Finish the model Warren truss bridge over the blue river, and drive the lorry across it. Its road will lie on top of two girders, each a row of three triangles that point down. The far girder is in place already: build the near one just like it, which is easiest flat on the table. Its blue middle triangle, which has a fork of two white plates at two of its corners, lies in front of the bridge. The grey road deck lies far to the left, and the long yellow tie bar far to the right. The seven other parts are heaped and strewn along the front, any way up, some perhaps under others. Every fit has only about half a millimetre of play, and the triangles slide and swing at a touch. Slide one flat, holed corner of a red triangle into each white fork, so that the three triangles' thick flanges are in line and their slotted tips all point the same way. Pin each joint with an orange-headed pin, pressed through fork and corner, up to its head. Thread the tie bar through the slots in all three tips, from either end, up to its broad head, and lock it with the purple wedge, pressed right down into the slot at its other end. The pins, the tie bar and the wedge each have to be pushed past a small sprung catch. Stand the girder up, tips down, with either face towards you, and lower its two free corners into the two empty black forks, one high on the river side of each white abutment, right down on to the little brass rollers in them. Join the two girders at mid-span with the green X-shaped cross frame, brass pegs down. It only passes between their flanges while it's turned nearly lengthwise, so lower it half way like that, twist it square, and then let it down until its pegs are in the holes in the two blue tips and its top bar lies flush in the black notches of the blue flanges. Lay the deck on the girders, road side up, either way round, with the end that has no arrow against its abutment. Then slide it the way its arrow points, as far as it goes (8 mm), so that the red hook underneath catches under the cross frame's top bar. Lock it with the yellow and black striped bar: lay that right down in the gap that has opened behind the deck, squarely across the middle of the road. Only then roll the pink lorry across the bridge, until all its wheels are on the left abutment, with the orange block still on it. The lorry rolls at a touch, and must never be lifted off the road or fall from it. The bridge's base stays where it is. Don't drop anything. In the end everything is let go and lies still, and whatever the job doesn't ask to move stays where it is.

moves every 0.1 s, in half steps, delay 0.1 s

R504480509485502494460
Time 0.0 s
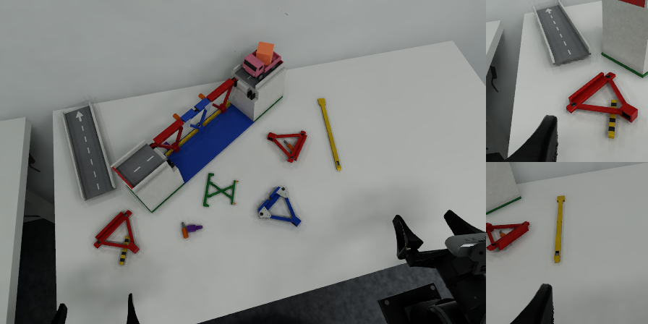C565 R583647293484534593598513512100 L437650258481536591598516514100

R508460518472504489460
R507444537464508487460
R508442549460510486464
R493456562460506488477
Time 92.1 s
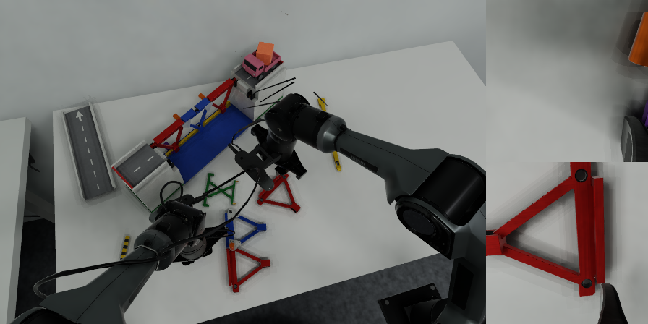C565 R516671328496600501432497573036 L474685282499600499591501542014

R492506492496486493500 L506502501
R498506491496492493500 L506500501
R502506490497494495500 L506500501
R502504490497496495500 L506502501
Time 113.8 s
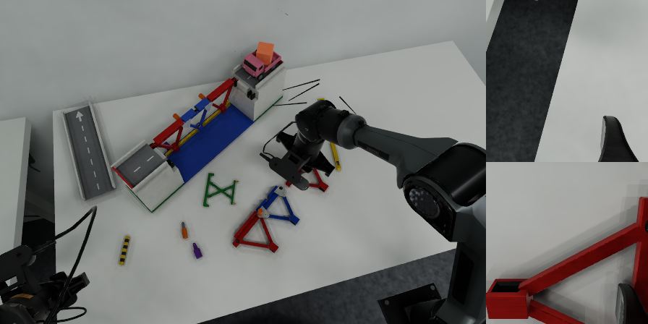C565 R534683333500600498423502564018 L417656262480591535587500549037

L492510498
L496508499
L496508499
L496508499
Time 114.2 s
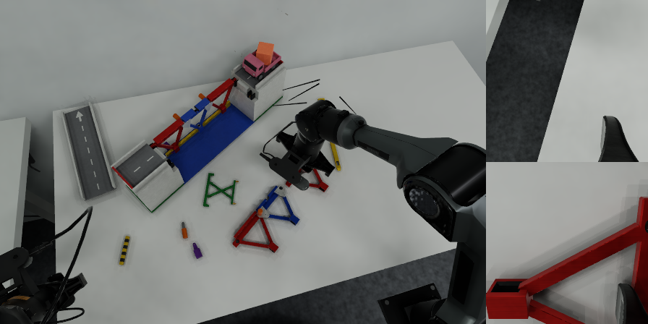C565 R534683333500600498423502564018 L416656262480591535587500550037

L496508499
L498508501
L498506500
L500506500
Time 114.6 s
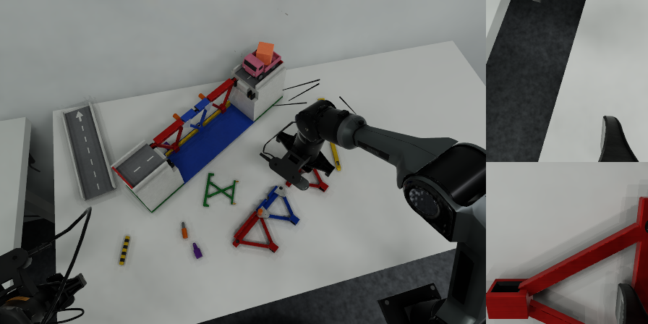C565 R534683333500600498423502564018 L416656262479591536587500550037

R500504498 L500504500
hold
hold
hold
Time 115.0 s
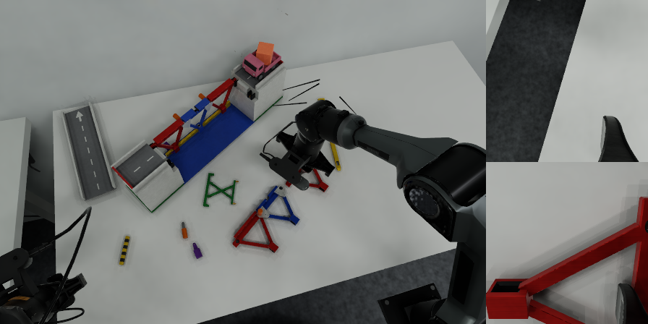C565 R534683333500600498423502564018 L416657262480591535587500550037

hold
R493502496
R487502495
R489502495
R485502492
R482502487
R481502485
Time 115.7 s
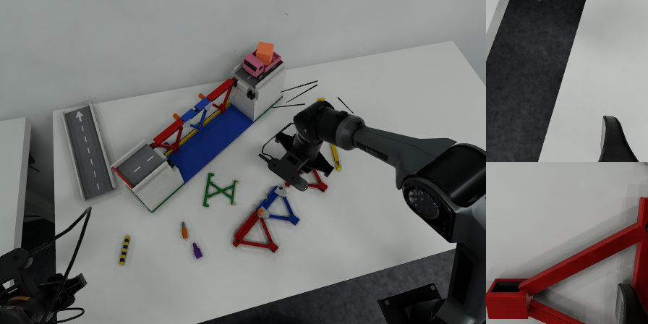C565 R533683332501600498423502564018 L416657262480591535587500550037

R480504483
R487502485
R493502488
R496502491
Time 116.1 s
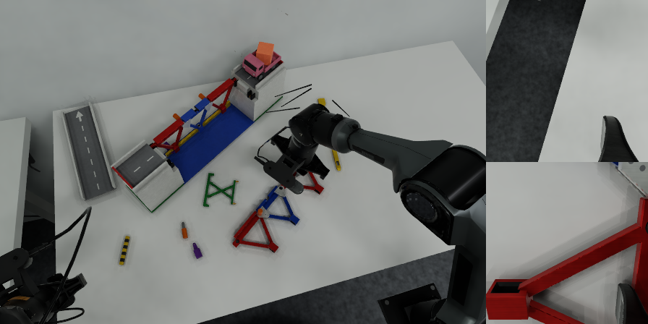C565 R531683331500600499423501564018 L416657262480591535587500550037

R498502491
R496502491
R496502491
R498502491
R498502493
R499502494
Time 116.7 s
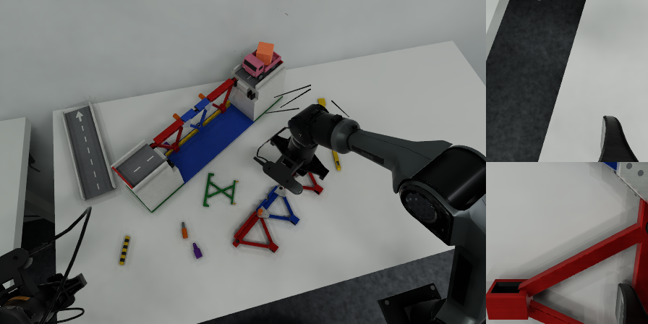C565 R530683331500600499423501564018 L416657262480591535587500550037

R499502496
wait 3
R497502495
R496502491
R493504488
R491504485
R489504485
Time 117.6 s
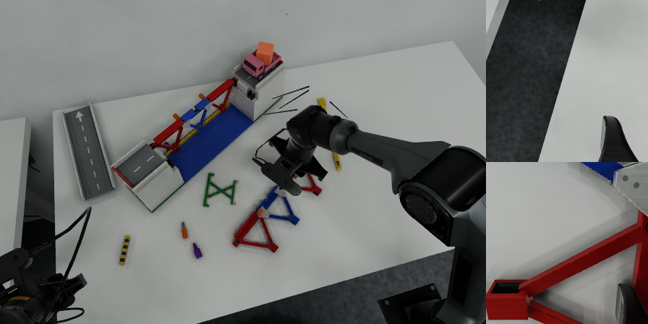C565 R529683330500600499423501564018 L416657262480591535587500550037

R490504483
R493504488
R498504491
R501502494
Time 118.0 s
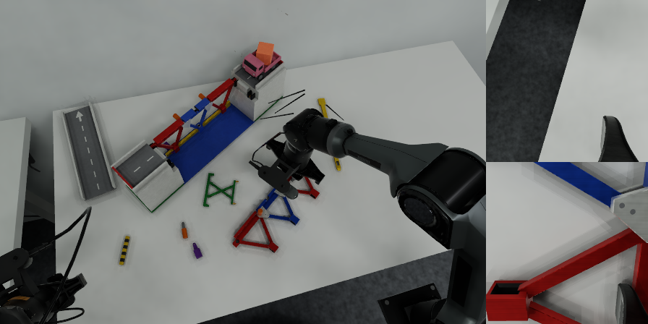C565 R528683328500600498423501564018 L416657262480591535587500550037

R501502494
R501502496
R501502496
R501502496
R501502496
R501502496
R501502496
R501502496
R501502496
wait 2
R502500500500500500514
R501496502500500500514
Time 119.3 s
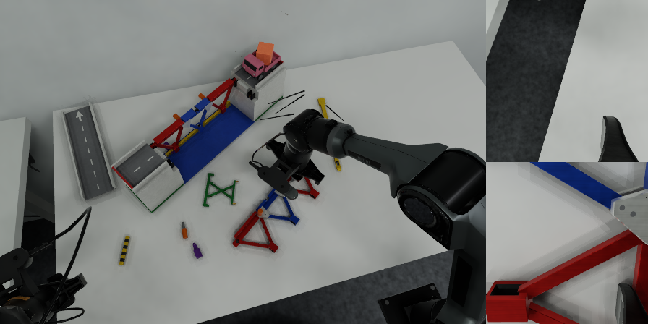C565 R528684328500600498423501564024 L416657262480591535587500550037

R501496504500500500508
R502496507
R502472507
R502448507
R499408504
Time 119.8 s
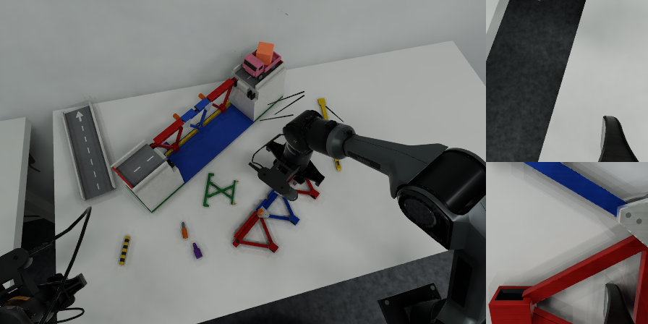C565 R528684327501600496423503564032 L416657262480591535587500550037

R496368509508498502500
R468384503520486503500
R447420489529476501500
R456454493527478500500
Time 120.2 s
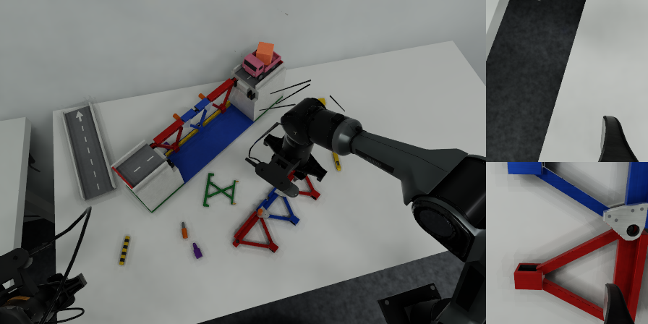C565 R525671324501600497421503561032 L416657262480591535587500550037

R452468492529478499500
R444472492535474500500
R454472501531480501500
R445472499532476504500
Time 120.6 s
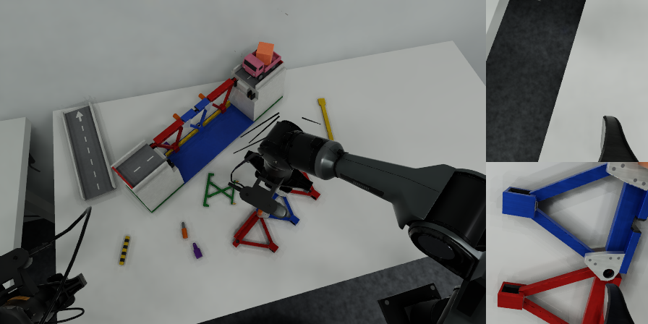C565 R517671317505600508412500548032 L416657262480591535587500550037

R437472495534474504500
R452472503530480503500
R443472496530476503500
R436476492533472502500
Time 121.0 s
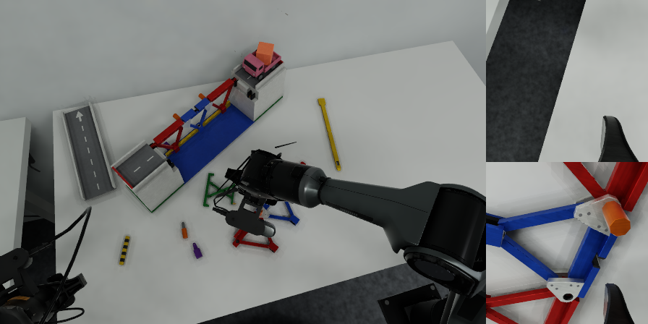C565 R508671313504598521406496535032 L416657262480591535587500550037

R448476502528478503500
R439476495528476505496
R430476491532472504500
R442474500528478505500
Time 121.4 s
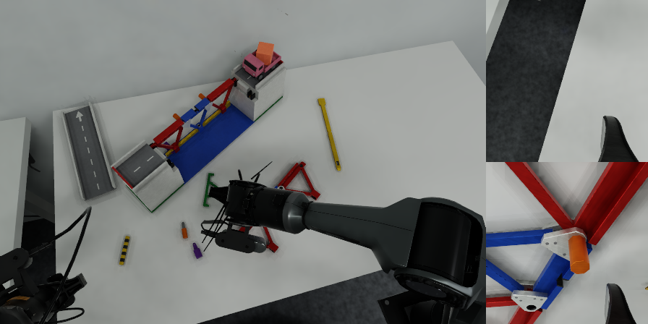C565 R500673308503594535402496518029 L416657262480591535587500550037

R431470495529476507500
R421466493531472508500
R435466503527478509500
R429466495527476507500
